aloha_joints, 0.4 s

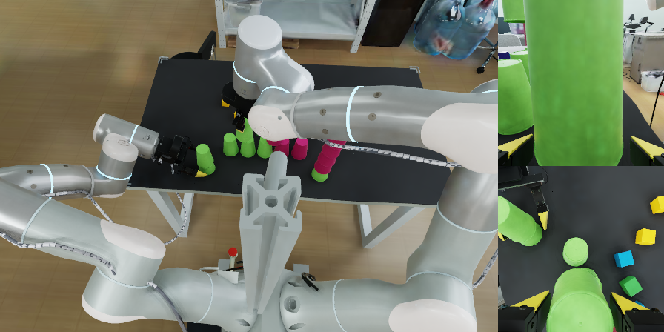R joints 57 -55 -14 102 -23 38 -6, 522 105 191, 9 19 -98, 94 -33 2, 48. L joints 58 -23 -27 131 -6 47 130, 453 245 32, -9 -92 -38, -100 9 1, 84. Camera -90 49 962, 50 3 -86, 6 -100 0
[1.018, -0.394, -0.465, 2.286, -0.099, 0.827, 2.263, 0.99, 1.001, -0.957, -0.246, 1.780, -0.393, 0.668, -0.109, 0.56]

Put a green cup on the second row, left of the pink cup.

[1.018, -0.400, -0.464, 2.283, -0.097, 0.827, 2.264, 0.99, 0.973, -0.932, -0.283, 1.831, -0.421, 0.700, -0.131, 0.48]
